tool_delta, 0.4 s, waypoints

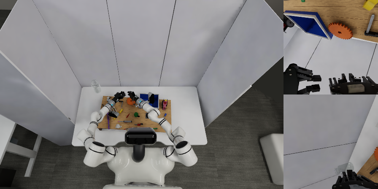R -81 1236 692, -60 37 70, 14 92 -36, 20. L -145 1281 725, 53 24 82, -80 47 38, 15. Camera 1510, 2 87 48, 100 -2 0

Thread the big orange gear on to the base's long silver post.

R530648502473512491499 L500500500500500500499
